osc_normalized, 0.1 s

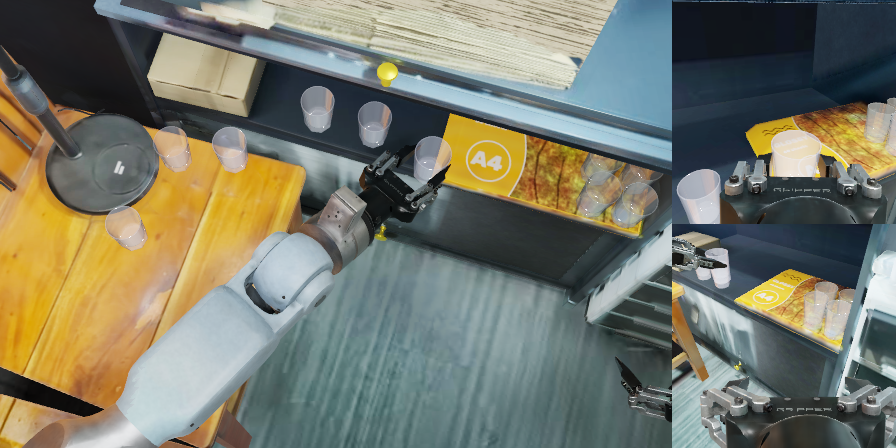R 295 -339 128, 78 19 -60, 26 -97 2, 104. L 581 -91 120, 62 -69 -37, -75 -67 0, 48. Camera 124 84 1196, 33 -3 -95, -9 -100 0

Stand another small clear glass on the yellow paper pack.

[0.000, 0.000, 0.000, 0.000, 0.000, 0.000, -1.00, 0.001, -0.094, -0.009, -0.009, -0.002, -0.057, 0.42]
